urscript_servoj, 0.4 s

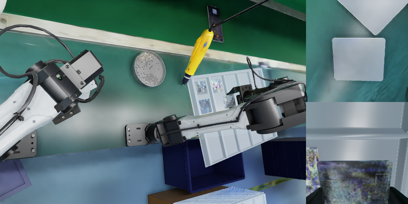R joints -73 111 83 -56 0 7, 111 -598 64, 4 -10 -99, -99 -16 -2, 57. L joints -49 58 36 -55 -1 13, 122 94 68, 16 -15 -98, -88 -47 -7, 88. Camera 4 196 702, 13 -53 -84, -8 -85 53
servoj([-1.2797, 1.9323, 1.4444, -0.9733, -0.0049, 0.1273]) # right
rq_move(106) # right
servoj([-0.8633, 1.0190, 0.6252, -0.9594, -0.0247, 0.2260]) # left
rq_move(26) # left

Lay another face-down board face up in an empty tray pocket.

servoj([-1.2793, 1.9154, 1.4442, -0.9855, 0.0049, 0.1346]) # right
rq_move(120) # right
rq_move(25) # left
